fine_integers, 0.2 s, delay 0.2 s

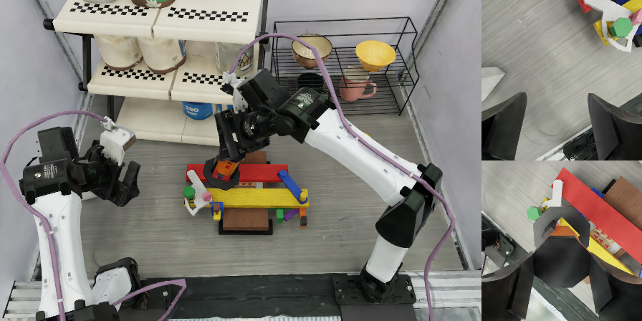R 264 40 268, 33 58 -75, 56 -76 -34, 58. L 209 296 227, 56 -37 -74, -56 -83 -1, 70. Camera -193 21 953, 53 0 -85, -2 -100 -1
26383,4034,26838,-24546,-6483,-6750,5800,20860,29571,22654,26309,-8082,10254,6967

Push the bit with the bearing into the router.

26800,4202,25362,-26645,-9682,-6871,1754,20888,29606,22641,26328,-8080,10263,7014
